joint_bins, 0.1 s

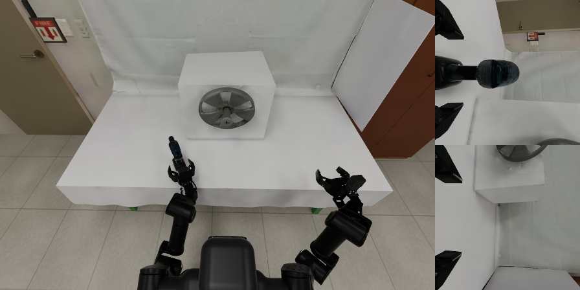R joints -23 -26 -39 -128 -5 75 48, 499 -495 186, 99 14 -3, 14 -99 -6, 102. L joints -16 4 -13 -121 12 46 46, 609 239 75, 91 42 0, 42 -91 1, 102. Camera -58 11 992, 65 1 -76, 0 -100 -1

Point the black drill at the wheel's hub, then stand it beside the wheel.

128 128 128 128 128 128 128 255 127 128 128 128 128 129 128 255
